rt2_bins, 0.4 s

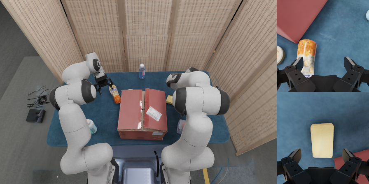R 519 -313 103, 6 16 -99, -92 40 1, 85. L 557 253 119, -47 -26 -84, -45 89 -3, 85. Camera -177 -25 1211, 55 2 -83, -1 -100 -2

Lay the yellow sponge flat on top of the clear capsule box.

0 128 127 128 129 128 130 1 156 109 126 138 114 119 0
